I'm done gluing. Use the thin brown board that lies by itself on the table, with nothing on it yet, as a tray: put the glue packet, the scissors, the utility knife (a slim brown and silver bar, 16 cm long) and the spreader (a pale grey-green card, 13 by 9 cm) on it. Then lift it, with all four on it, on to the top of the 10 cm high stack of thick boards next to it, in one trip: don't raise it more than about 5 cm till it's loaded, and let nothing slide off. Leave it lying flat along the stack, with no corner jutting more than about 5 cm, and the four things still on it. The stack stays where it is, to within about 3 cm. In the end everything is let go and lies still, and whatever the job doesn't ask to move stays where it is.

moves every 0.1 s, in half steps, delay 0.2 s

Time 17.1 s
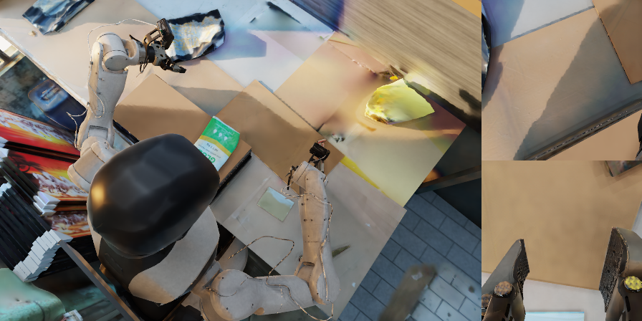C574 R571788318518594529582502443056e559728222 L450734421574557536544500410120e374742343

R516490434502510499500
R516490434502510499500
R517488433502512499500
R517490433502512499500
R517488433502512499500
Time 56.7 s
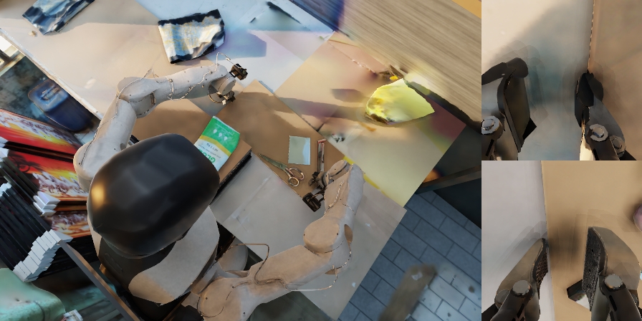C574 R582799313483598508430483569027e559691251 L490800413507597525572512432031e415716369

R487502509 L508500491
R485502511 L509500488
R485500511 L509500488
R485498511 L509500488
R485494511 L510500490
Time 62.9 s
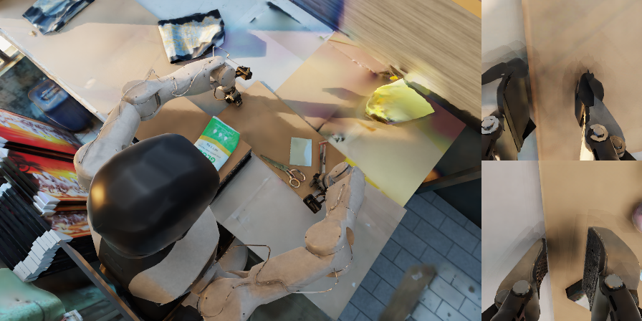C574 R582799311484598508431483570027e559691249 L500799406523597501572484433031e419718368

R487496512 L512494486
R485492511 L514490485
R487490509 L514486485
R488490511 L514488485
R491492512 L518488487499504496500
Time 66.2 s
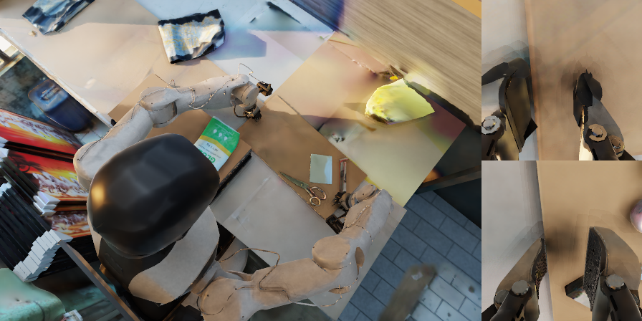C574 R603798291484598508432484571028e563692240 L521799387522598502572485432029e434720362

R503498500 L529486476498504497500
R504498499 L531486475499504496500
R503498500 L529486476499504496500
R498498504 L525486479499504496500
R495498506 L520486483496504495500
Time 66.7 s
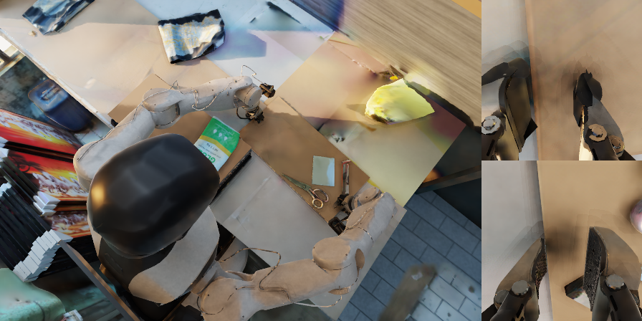C574 R605798289484598508432484571028e563693239 L524799385522598502572485432029e436720361

R495498506 L516488488
L507490502
L505492504
L507492502
L504492502
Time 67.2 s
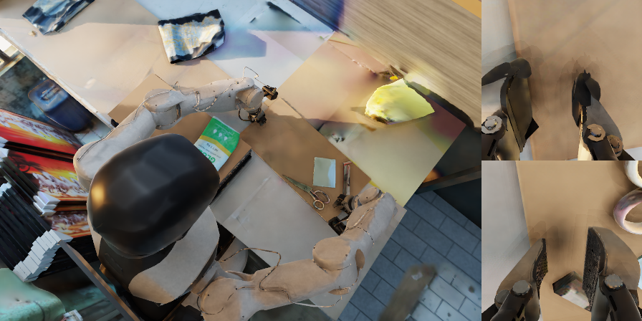C574 R604797290483598509431482570027e563693239 L526798382523597500570483431027e437720361

L503496500
hold
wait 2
R509500488 L490498507
R518500477498502501500 L479498513
R519504476 L479504515
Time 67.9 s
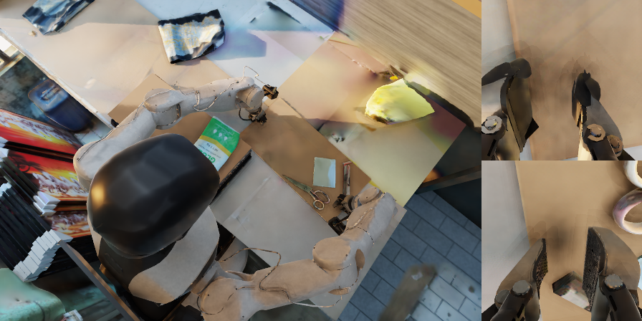C574 R604797290483598509431482570027e563694239 L527797382524597500570482431027e437719361

R514510482 L485512511
R506510491 L493516500
R501510494 L495518496
R499508498 L498516494
R497506502 L501514492
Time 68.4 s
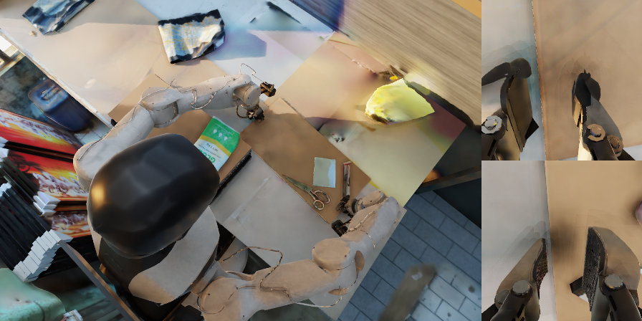C574 R607798287483598509432482571027e564695239 L524797385524597500570482431027e435719362

R496504505 L500512490
R495502506 L500512490
R494502505 L500512490
R494502505 L502510489
R492502506 L501510492
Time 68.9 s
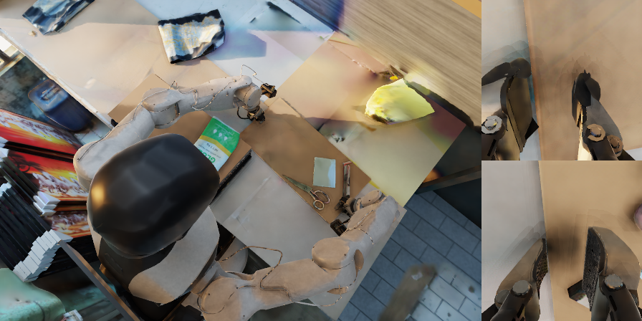C574 R606799287483598509432482571027e563696239 L525798384525597500570482431027e436720361

R492502509 L501510492
R492502509 L500510493
R490502507 L500508493
R492498506 L498504494
R495494504 L498500497
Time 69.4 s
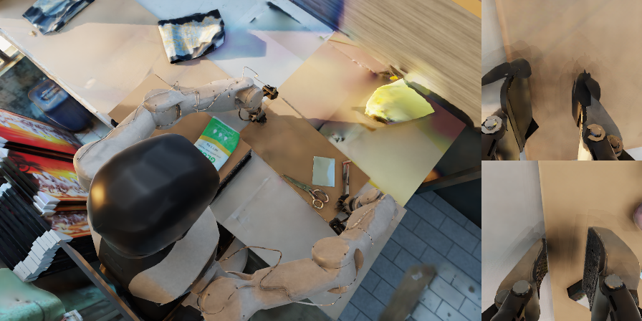C574 R605799289483598508432482571027e563695239 L527798382525597500570482431027e437720361

R497492490 L503498490501502502500
R497490475500504500500 L509496486501504502500
R497494452500508500500 L521496475500508500500
R498498440500510500500 L527500470500512500500
R495500429497512500500 L530504466501512502500
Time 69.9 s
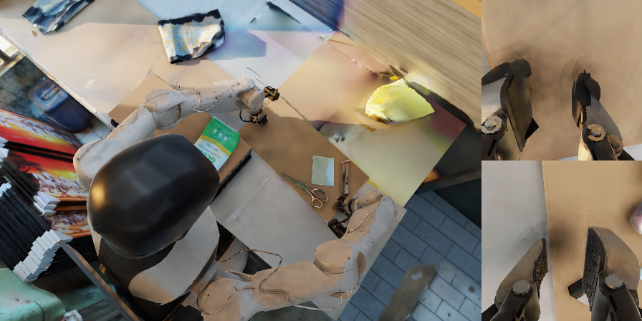C574 R604798287483598510433481572027e564692236 L528797380524597499569482430027e438720360

R492500424497514500500 L533502464501512502500
R493500443500510500500 L526502471501510502500
R489500444500510500500e501490437 L524502472501510502500
R484500435500512500500 L526504468501512502500
R483500440501512502500 L526502468500512500500
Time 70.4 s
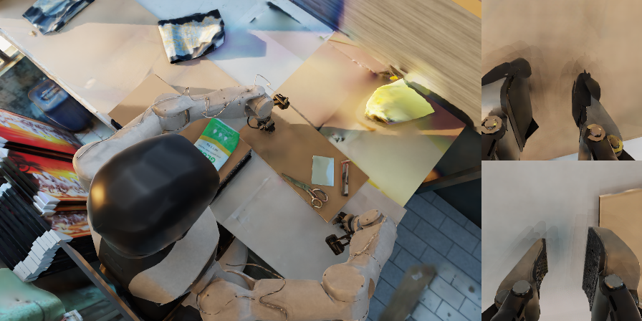C574 R602798271484598510440482578027e565686222 L536797371524597497561482423027e446719356

R483500440500512500500 L525502469500512500500
R479500434500514500500 L526502468501512502500
R479500444500512503500 L523502471501510502500
R475500446501512502500 L520502470501512502500
R471500440500514500500 L520504470501514502500
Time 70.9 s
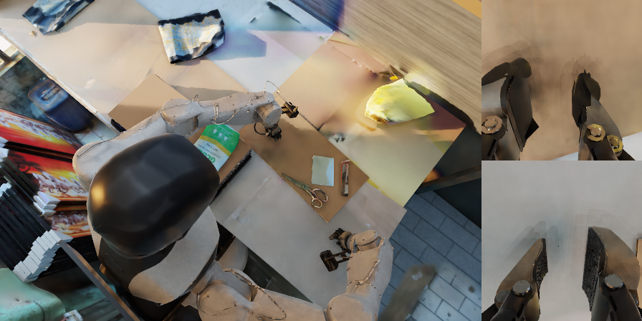C574 R597798256485598512449482584027e563684204 L543797362524597494552482417027e453718350

R473502450500512500500 L517502473501512502500
R472498456500512500500 L514502472501510502500
R469498444500514500500 L514502468501512502500
R465502446501512502500e456536413 L514502465500512500500
R464500452503510500500e461512434 L510502463500510500500
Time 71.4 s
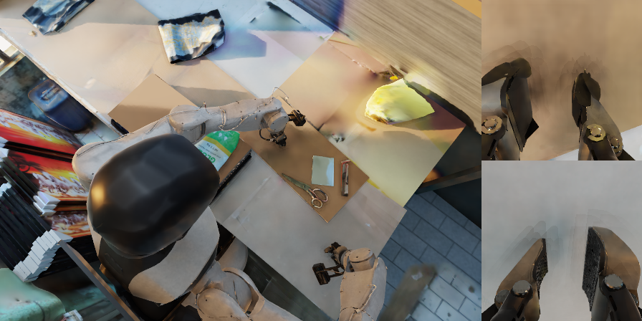C574 R591798242487598513459483589027e558683189 L548797355523597492543482412027e459716344

R463496453504512499500 L505504459501510502500
R464496444501512502500 L503504450501510502500
R466496433497508500500 L498506447501510502500
R463500430497508500500 L490510443498510501500
R464502434497508502500e489442518 L488510449498508501500
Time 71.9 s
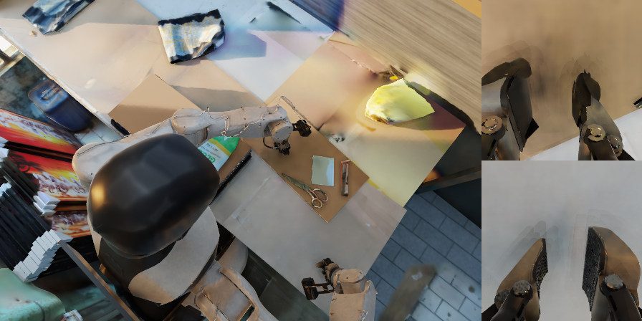C574 R582797229488598516468481593027e550679178 L551796344522597490535483408027e461716341

R463502436498508501500e491448522 L486510451500506503500
R458502429496506501500 L484510445500508503500
R460502435494506502500 L487510448500508503500
R463500440497506500500 L485510449501506502500
R461502437500508500500 L487510445500506500500
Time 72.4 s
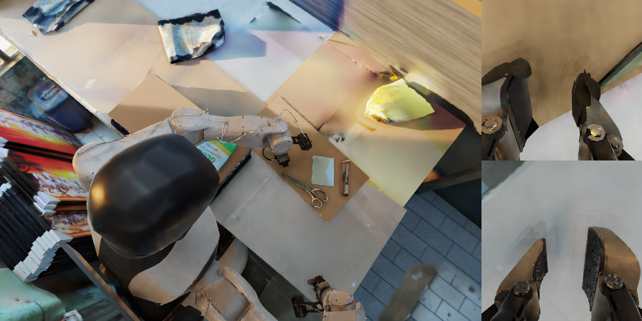C574 R573797214489598516473481595027e547666181 L549796331522597488529482406027e459719343

R463502440498508501500e497474520 L487510448498508501500
R465500442497508502500e502476526 L487510452500508503500
R463502440497506502500 L486508451500506503500
R467502448497506502500 L488508454498506501500
R472502459 L490510463
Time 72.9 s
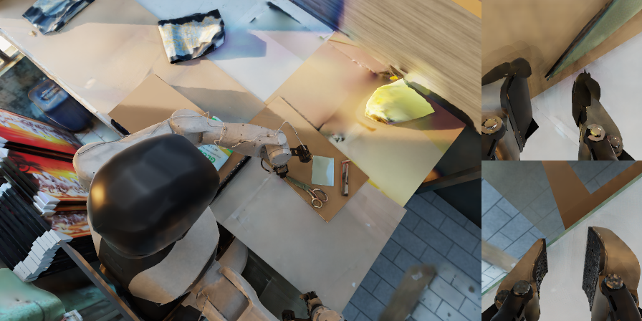C574 R565797201490598518479481596027e545660184 L547796320521597488524483404027e458721342

R478500467497504500500e508492521 L490510470501504502500
R483500473e512494526 L491508472
R487504479 L493510483
R495506489 L494512492
R499506488 L494512502
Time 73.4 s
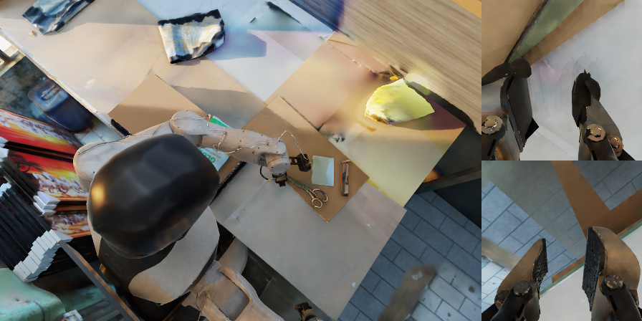C574 R559797193491598517482482597027e546658187 L546796313520597487521483404027e458722341

R501506484 L493512508
R501504482e513506515 L493514510
R501502482e514504519 L492512513
R502500479 L492510513
R503500480 L492508516
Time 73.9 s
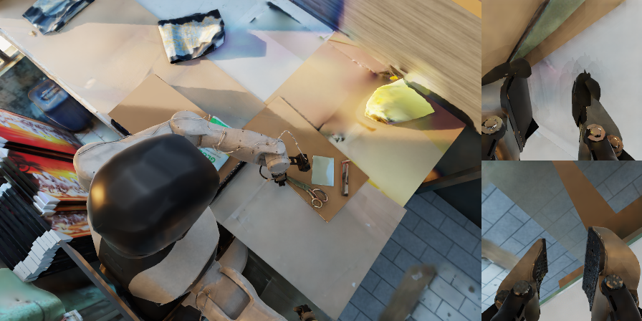C574 R559798192491598517482481597027e547659188 L546797313520597487520483404027e458722342

R503500483 L492508513e497492510
R501500487e508502511 L495506506e500492507
R500500493e508502511 L499502508
R501500494 L499502506
R502500496 L498504504
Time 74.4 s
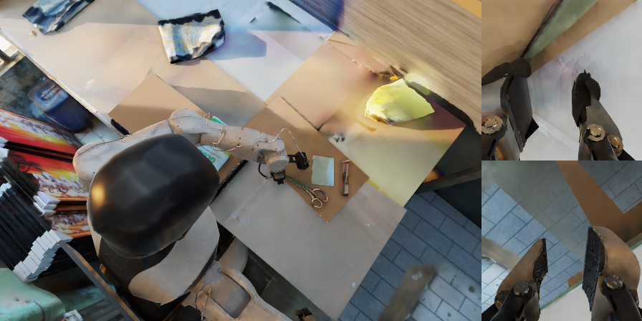C574 R559798188490598517482482597027e549659190 L545798316520597486520482404027e457721343

R502500496 L498504504
L498502501
hold
hold
hold
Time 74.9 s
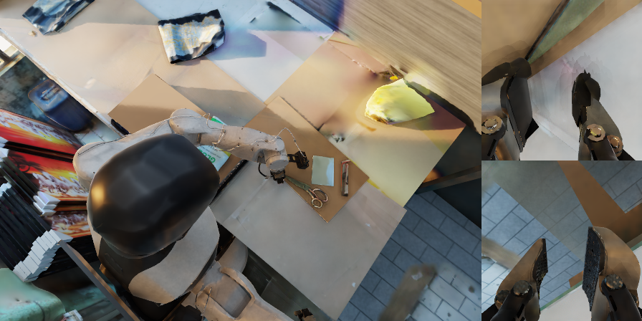C574 R560798188491598516482482597027e549659191 L545798316520597487520483404027e457721343

R501480502 L500486500
R504462505 L500472500
R517468527500496500500 L504464512
R532482551500494500500e507488537 L507462522499498498500
R532490554503494500500e512494536 L505468524
R528496549501492502500 L506482532500496500500
R534500557500492500500 L509490546500494500500
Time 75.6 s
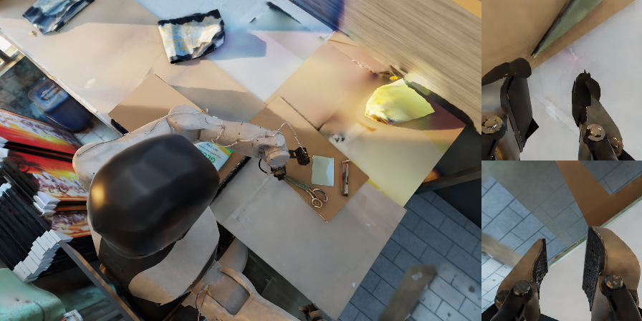C574 R564792194490598516480482596027e548655196 L545792319520597487522483404027e457718346

R541498562502492499500 L509494556500492500500
R539498563500492500500 L507494557500492500500
R541500562500492500500e516508533 L507496557500490500500
R539500563503492500500e518508534 L509496556499490498500
R535500558500492500500 L509494556499492498500
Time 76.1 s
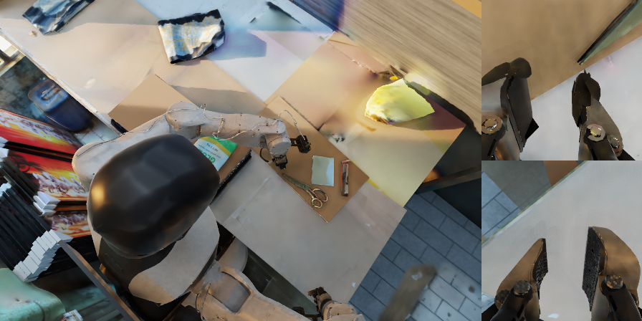C574 R573792208489598515474482595027e550656200 L546791331520597488526483405027e456716347

R535500561500492500500 L508494558500492500500
R536498563500490500500 L507494557500492500500
R535500564500490500500 L503494552500490500500
R533500565502490499500 L502494553500488500500
R532502564502490499500 L501494552500490500500
